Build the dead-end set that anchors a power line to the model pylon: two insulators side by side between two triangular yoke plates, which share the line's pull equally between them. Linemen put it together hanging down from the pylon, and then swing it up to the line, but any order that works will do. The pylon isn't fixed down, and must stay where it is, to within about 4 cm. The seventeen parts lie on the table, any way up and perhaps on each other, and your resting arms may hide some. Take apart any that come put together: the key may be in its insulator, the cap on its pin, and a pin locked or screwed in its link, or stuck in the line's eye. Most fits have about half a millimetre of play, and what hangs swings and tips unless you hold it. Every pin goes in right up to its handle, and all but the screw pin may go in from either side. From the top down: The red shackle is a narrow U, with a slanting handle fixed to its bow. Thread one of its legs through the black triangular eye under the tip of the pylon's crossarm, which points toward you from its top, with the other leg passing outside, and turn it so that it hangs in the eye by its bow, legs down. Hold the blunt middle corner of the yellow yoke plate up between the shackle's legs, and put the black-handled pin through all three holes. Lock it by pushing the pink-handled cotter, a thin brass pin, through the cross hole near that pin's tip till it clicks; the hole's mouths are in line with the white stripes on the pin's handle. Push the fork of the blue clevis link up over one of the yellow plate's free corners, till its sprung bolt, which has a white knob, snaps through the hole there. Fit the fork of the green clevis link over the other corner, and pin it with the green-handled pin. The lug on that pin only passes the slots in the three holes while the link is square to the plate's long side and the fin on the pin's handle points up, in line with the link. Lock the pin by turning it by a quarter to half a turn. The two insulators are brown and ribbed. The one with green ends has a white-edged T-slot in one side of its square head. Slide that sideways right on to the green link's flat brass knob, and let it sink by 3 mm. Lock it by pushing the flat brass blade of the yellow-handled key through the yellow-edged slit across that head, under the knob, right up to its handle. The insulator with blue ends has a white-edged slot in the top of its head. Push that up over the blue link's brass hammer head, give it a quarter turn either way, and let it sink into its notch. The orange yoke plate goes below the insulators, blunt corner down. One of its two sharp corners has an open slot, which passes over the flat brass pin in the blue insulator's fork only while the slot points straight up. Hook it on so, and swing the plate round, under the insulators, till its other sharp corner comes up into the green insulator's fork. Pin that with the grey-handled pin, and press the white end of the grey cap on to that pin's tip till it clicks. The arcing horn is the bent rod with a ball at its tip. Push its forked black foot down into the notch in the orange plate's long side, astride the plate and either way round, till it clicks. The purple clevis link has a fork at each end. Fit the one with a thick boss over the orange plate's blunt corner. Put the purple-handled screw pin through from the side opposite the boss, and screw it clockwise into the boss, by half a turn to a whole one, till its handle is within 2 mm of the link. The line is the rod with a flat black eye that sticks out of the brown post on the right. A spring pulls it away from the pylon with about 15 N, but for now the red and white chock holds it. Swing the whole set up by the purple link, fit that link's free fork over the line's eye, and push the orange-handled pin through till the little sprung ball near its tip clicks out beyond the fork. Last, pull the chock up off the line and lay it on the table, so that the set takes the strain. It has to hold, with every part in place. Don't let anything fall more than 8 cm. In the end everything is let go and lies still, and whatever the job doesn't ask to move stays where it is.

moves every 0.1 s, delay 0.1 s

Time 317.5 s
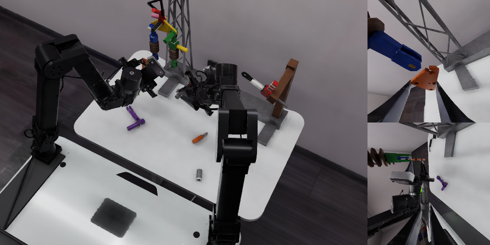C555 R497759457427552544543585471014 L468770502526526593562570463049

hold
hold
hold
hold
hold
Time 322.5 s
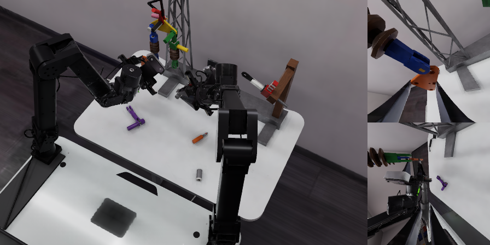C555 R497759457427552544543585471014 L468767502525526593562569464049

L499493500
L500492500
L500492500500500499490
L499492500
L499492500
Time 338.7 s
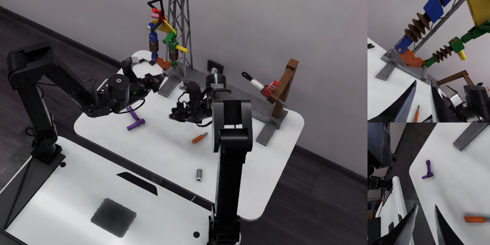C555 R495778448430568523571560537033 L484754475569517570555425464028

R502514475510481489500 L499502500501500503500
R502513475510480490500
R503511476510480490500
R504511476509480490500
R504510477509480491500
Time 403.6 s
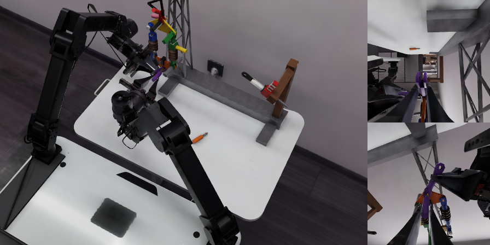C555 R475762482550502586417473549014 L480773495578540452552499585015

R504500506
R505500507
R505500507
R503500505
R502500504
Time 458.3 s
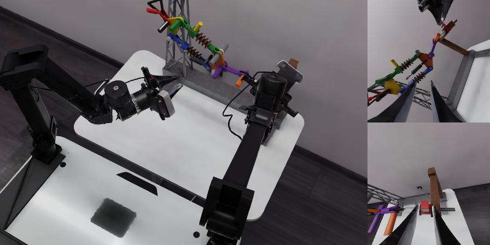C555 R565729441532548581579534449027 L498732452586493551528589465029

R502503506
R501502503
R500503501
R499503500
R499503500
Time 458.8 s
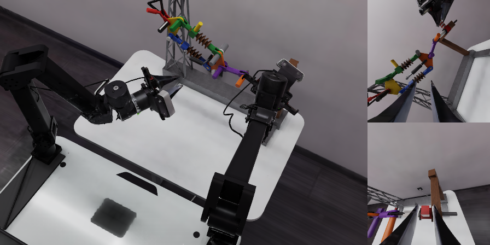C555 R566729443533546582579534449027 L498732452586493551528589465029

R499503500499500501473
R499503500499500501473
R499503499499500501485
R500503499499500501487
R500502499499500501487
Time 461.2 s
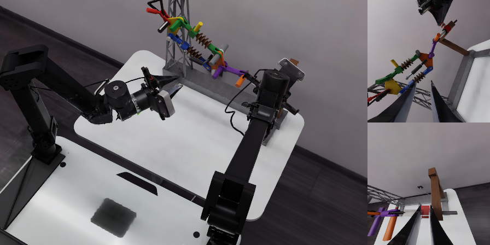C555 R565729443529552581578535449014 L498732452586493551528589465029

R503485494513505491490
R503483492519508487490
R503483492517508489490
R504483493515508491490
R506483498506504496490
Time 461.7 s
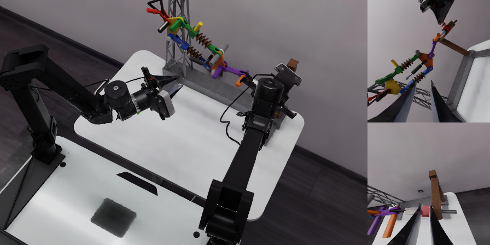C555 R564729441535539585579536450014 L498732452586493551528589465029

R509482502499501500490
R510482504494498503490
R510482503
R509483502502501498490
R508483501505503496490
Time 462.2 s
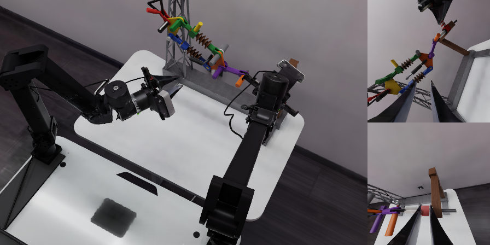C555 R565728441531548582579536450014 L498732452586493551528589465029

R508482501505503496490
R509482501505503496490
R508482501505503496490
R508483501505503496490
R508484501505503496490
R508484501505503496490
R508485501504503496490
R507486501504503496490
R507487501504503496490
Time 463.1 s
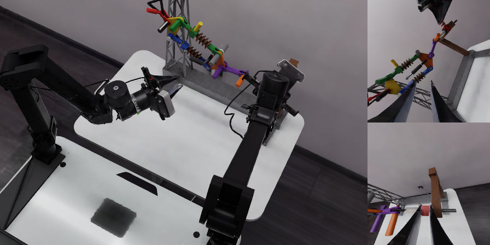C555 R565728441530548582579536450013 L498732452586493551528589465029

R507487501504503497490
R507488501504503497490
R507488501504503497490
R506489501504502497490
R506491501503502497490
R506491501503502497490
R505492501503502498490
R505492501503502498490
R505492501503502498490
R505492501503502498490
R505492501503502498490
R505492501503502498490
R505492501503502498490
R505492501503502498490
R505492501503502498490
R508489502500501500490
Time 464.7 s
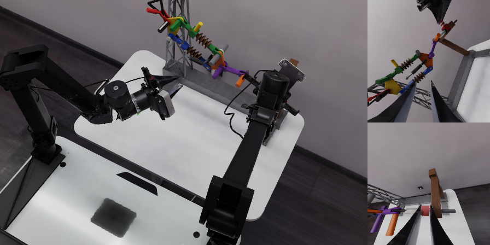C555 R565727441531548582579535450014 L498732452586493551528589465029

R510486504497499502490
R509489506493497504490
R496512506486492509490
R470550503484486512490
R463560495490489509490
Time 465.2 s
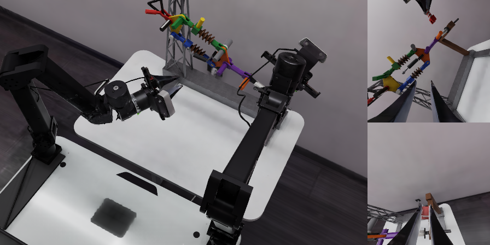C555 R577708443544537582576534444014 L498732452586493551528589465029

R463548491498492504490
R466540495501492502490
R469542500497490504490
R472545504492489506490
R473546505489488507490
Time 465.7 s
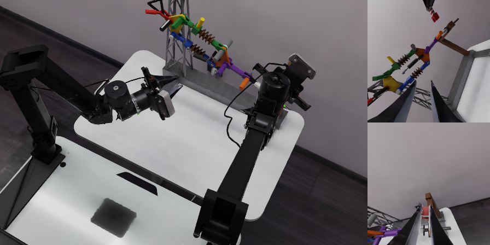C555 R574709437552520583575535444014 L498732452586493551528589465029

R474548509484485510490
R476549513479483513490
R476551515475481515490
R474554513476481515490
R472556510479482514490
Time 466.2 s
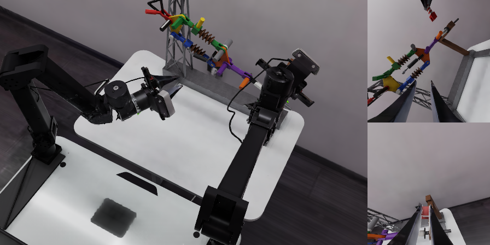C555 R575707439551524583575535444014 L498732452586493551528589465029

R470555508482484512490
R470553507483485512490
R471552507484485511490
R471551506484485511490
R471551506484485511490
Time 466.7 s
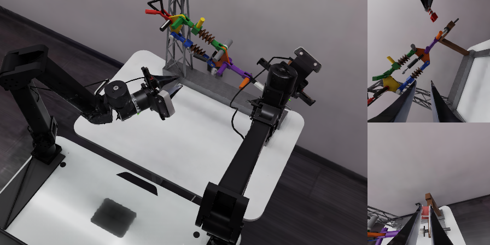C555 R575709439548529583576535444014 L498732452586493551528589465029

R474544504486487510490
R480531502490490508490
R485520501494493506490
R490512500496495504490
R494507500497497502490
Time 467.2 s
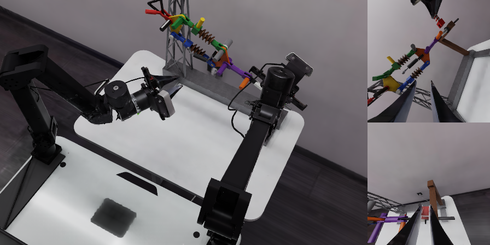C555 R569719440537541583578535448014 L498732452586493551528589465029

R497504500
hold
hold
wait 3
R499492493
R498485487
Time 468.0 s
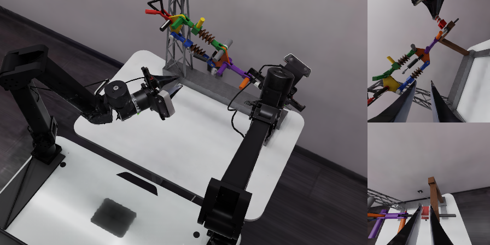C555 R568720440535544583579535449014 L498732452586493551528589465029

R498489477502503502490
R500498470503507505490
R501514467502510510490
R502523467501512513490
R502520475501511511490
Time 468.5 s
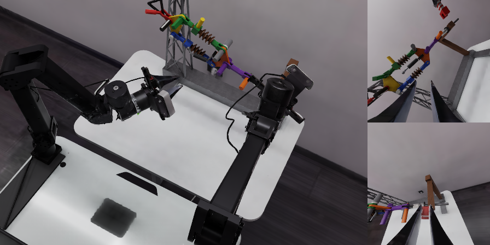C555 R567719429538543582572542445014 L498732452586493551528589465029

R502524479500511513490
R502530481500511515490
R502526486499509512490
R501527489499509513490
R501531490499510516490
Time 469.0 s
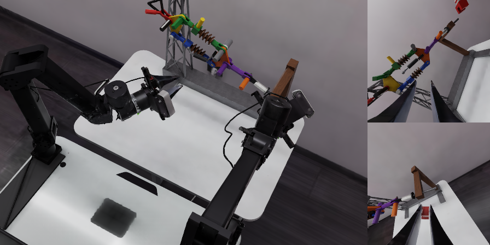C555 R566730420540551576555553435014 L498732452586493551528589465029

R501525492498508512490
R500526494498507513490
R499531494498508516490
R497540494496510520490
R496540494496510520490
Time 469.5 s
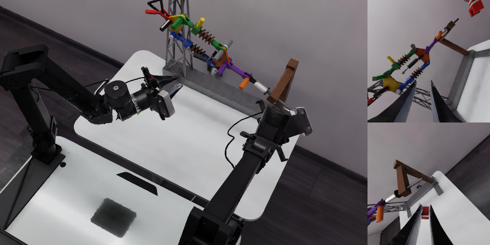C555 R565743417536562569533561428014 L498732452586493551528589465029

R494539495495510520490
R493538496495510520490
R492537496495510520490
R491537496494510521490
R490535496494510520490
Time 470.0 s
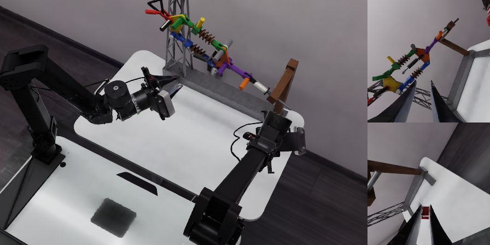C555 R561760415524577559504560420014 L498732452586493551528589465029

R489535496494510520490
R487534496493510520490
R486532498493510520490
R485531498493510520490
R484530498493510520490
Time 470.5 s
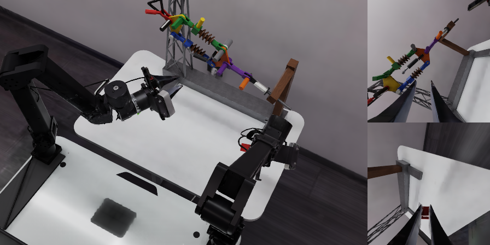C555 R555776414505588546473546416014 L498732452586493551528589465029

R482529499492510520490
R481528500492510519490
R480526501492509519490
R480525503493509519490
R478524505492509520490
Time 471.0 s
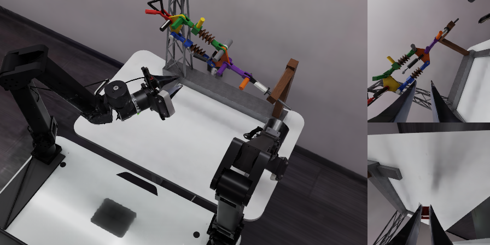C555 R546788415484592536451524416014 L498732452586493551528589465029

R476523506492509520490
R475520508492508520490
R477517508493507518490
R482513506495505514490
R488512502497504508490
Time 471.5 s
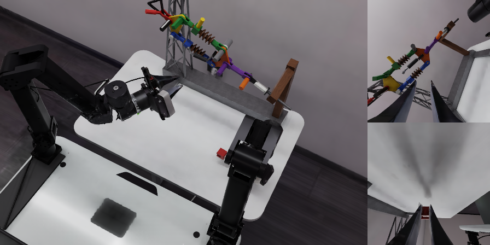C555 R537796420463588529439501421014 L498732452586493551528589465029

R492513500498502504490
R495510499498501502490
R495510498
R495509497
R495510497
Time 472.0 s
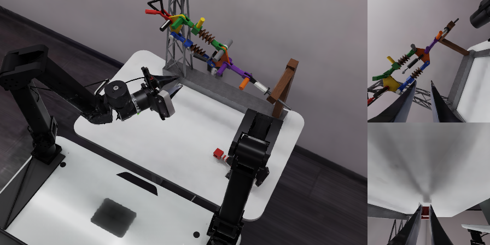C555 R535800421462588530438500422014 L498732452586493551528589465029

R496509496
R497508496
R497507496
R496507496
R496507496
